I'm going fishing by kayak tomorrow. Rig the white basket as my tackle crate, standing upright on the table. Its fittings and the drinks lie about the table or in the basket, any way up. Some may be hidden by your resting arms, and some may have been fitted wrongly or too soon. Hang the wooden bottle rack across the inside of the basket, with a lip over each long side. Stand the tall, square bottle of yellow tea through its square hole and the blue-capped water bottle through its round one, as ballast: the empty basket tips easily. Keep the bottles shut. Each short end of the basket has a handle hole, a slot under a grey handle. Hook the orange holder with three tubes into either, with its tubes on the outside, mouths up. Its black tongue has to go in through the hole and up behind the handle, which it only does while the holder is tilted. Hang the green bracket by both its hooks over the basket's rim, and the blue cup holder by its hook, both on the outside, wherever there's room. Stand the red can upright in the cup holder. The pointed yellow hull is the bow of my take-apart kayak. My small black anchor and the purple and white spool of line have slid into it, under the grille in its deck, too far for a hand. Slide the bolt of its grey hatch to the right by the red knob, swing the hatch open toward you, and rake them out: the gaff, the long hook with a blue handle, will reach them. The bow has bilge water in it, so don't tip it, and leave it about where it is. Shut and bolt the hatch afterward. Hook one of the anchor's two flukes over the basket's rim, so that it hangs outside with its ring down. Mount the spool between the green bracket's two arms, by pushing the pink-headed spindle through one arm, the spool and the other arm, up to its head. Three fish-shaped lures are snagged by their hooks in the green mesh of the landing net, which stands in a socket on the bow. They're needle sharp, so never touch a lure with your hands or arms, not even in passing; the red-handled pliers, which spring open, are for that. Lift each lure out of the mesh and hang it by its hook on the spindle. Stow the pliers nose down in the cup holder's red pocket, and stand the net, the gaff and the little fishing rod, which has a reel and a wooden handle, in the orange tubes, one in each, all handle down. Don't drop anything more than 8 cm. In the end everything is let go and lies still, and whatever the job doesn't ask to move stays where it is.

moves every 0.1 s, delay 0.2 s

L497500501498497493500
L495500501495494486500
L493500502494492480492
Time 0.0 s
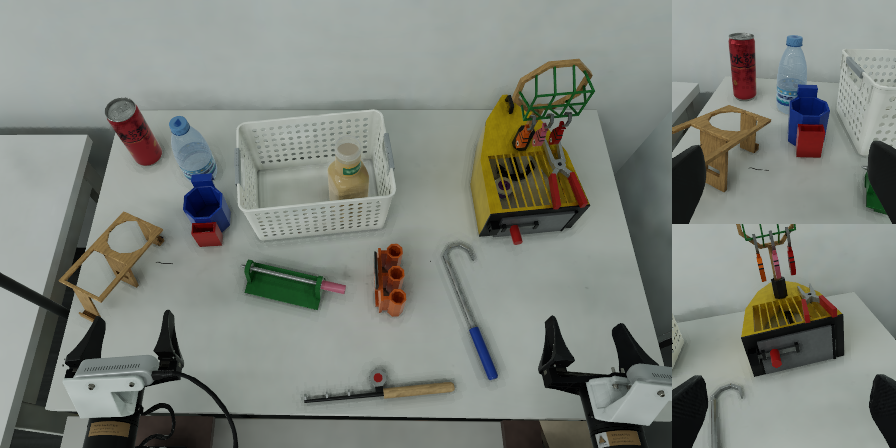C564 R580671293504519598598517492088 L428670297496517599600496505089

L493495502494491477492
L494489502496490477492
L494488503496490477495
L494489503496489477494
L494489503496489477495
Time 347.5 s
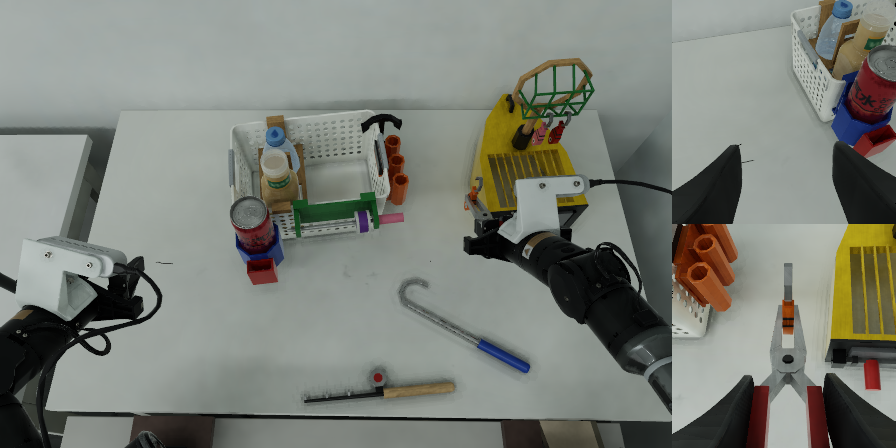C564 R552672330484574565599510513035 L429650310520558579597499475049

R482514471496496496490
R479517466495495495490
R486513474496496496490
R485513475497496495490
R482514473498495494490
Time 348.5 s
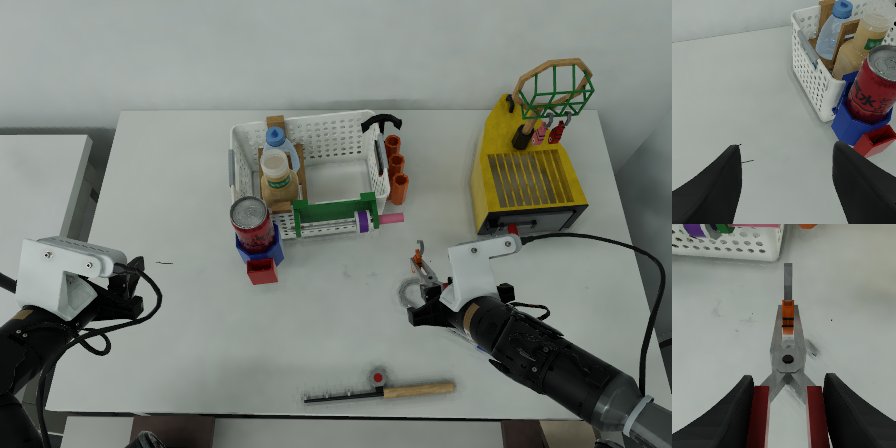C564 R530681307479580556596508525035 L429650310520558579597499475049

R474501499505503492490
R472500501507504492490
R470498503509506493490
R470496505511507493490
R469495506512509494490
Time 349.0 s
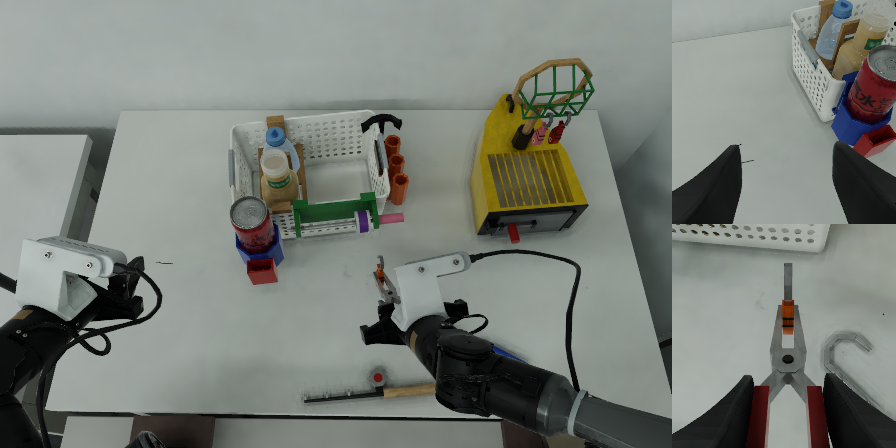C564 R516682304480579558597506524035 L429650310520558579597499475049

R482494507511508494490
R483492507512508495490
R481491508514509495490
R478490509515510496490
R488489509513508496490
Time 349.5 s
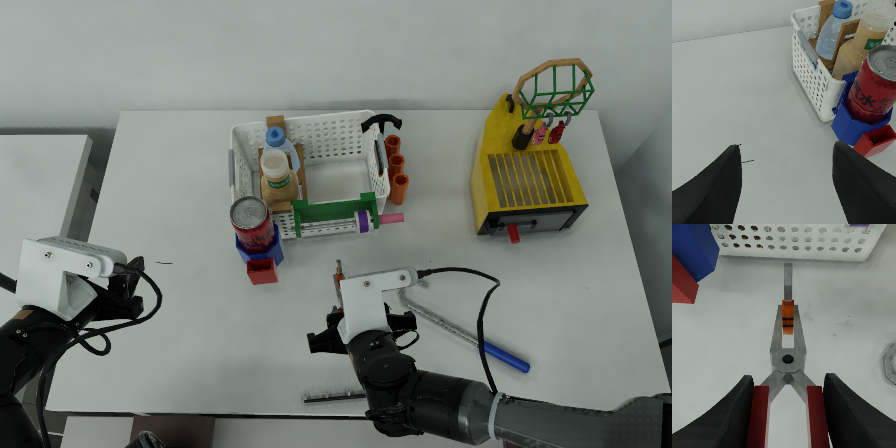C564 R500684303483576563598506519035 L429650310520558579597499475049

R495488513513508496490
R498487516513508496490
R503486516513507496490
R506485520512505495490
R509485523511505495490
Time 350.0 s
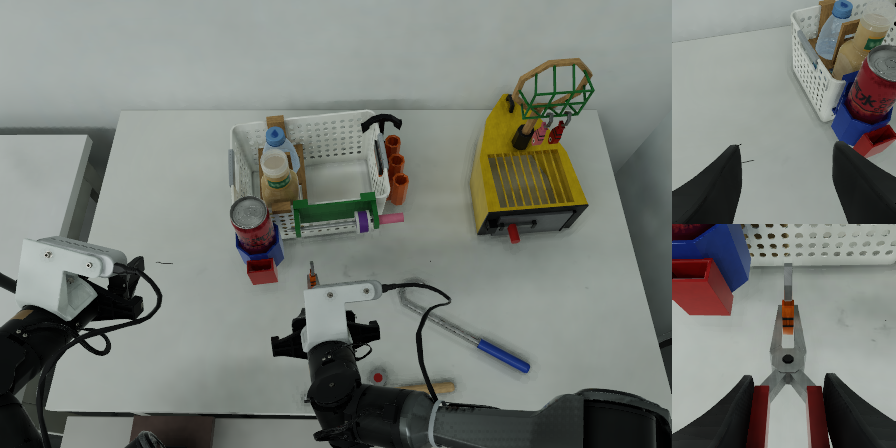C564 R489686303485572568599507514035 L429650310520558579597499475049

R509484524511504495490
R512485524511504495490
R512484523510504495490
R511484523510503495490
R511484523510503495490
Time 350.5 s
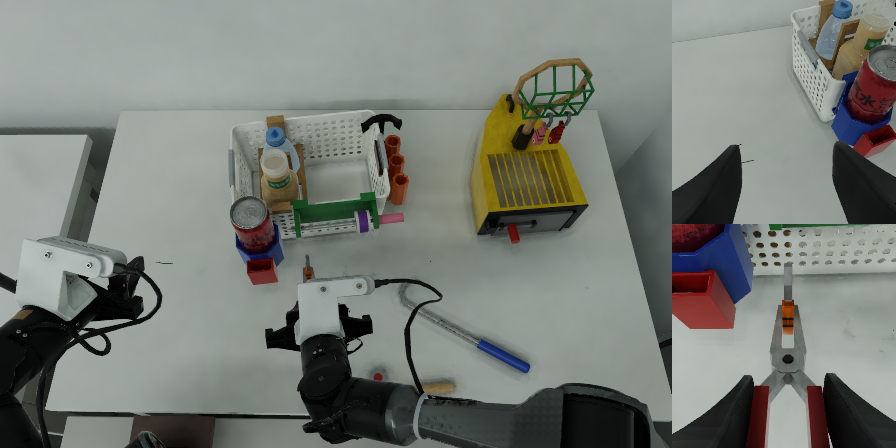C564 R488687306486571569599507512035 L429650310520558579597499475049

R511484522510503495490
R512483519510503494490
R512482516510502494490
R512482514510502494490
R513482514510503495490
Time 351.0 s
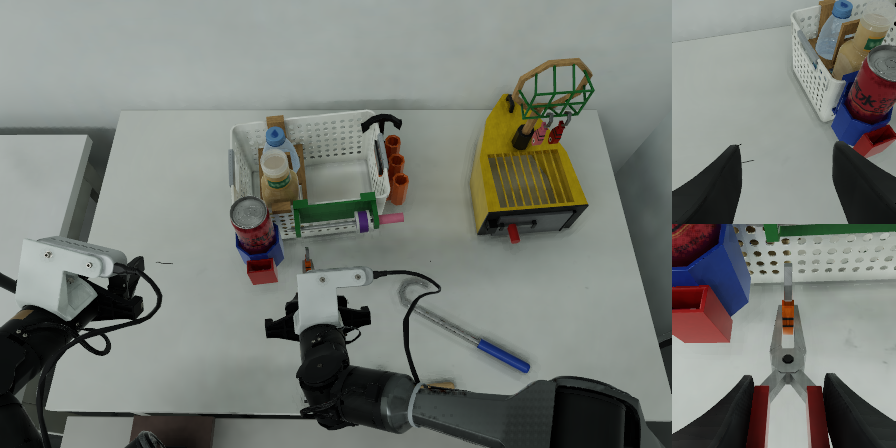C564 R487688309487571569599507512035 L429650310520558579597499475049

R513482514510503495490
R513482513510503495490
R513484512508504495490
R512487510506504496490
R510490507504504498490
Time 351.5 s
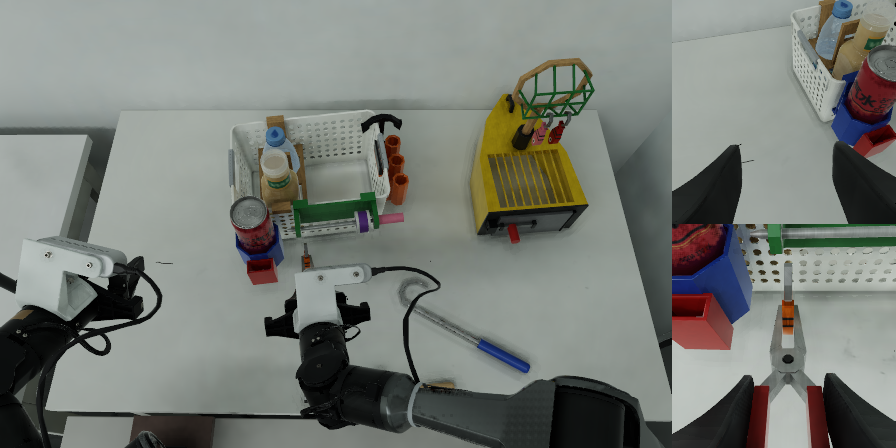C564 R487687311487568572599505513035 L429650310520558579597499475049

R507493504503502498490
R504496502
R503499500
hold
hold
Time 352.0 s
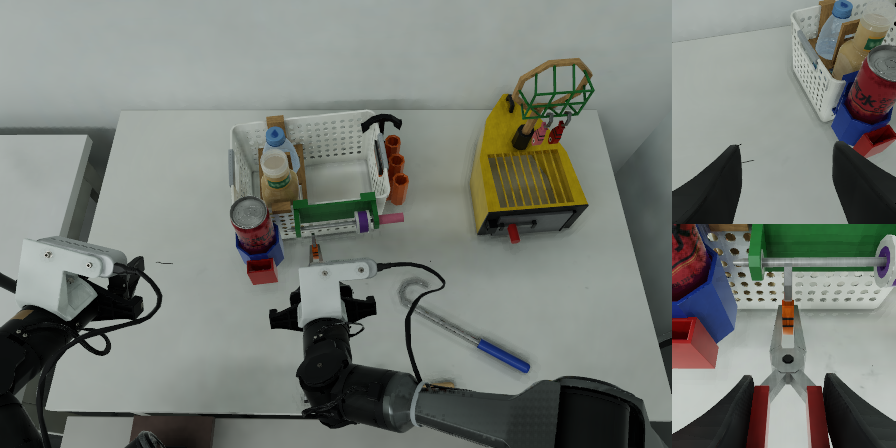C564 R490683313491565575599501510035 L429650310520558579597499475049

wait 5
R500502503
R500501506
R499501508
R499501509500501500490
R497501509
R495501509
